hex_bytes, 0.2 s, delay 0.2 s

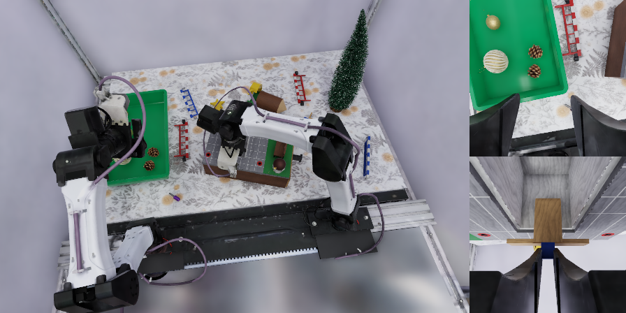R -3 746 488, 8 91 41, -98 0 19, 14. L -301 630 370, 5 67 74, 100 0 -7, 60. Camera 881, -2 89 46, 100 2 0

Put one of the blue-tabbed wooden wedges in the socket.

8147F07F6817817803FFF80080080080080080048C
